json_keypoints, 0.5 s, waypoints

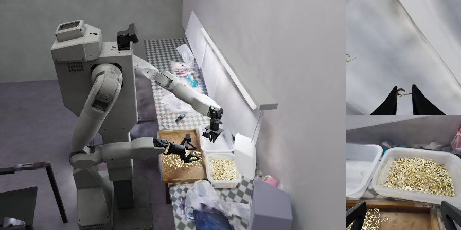R 449 -251 147, 93 0 -37, 1 -100 1, 89. L 609 -23 38, -6 -6 -100, -68 74 -1, 18. Camera 145 -1530 1305, 11 82 -56, 99 -13 0
{"right": {"points": [337.9, -251.5, 191.7, 448.9, -196.5, 146.5, 449.7, -305.9, 147.5]}, "left": {"points": [616.3, -15.1, 158.0, 596.6, -8.7, 38.3, 622.2, -36.5, 38.6]}}

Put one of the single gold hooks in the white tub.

{"right": {"points": [337.9, -251.5, 191.6, 448.9, -196.5, 146.3, 449.7, -305.9, 147.4]}, "left": {"points": [625.5, -17.2, 143.3, 601.6, -7.0, 23.5, 635.9, -43.7, 24.0]}}
